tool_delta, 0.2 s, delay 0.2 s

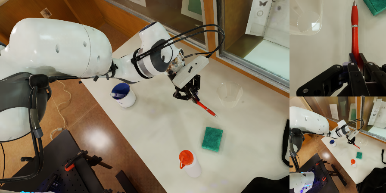R -22 674 420, 28 91 -31, -79 3 -61, 12. Camera 730, -28 78 56, 94 34 0

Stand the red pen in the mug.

R473552380485480530489
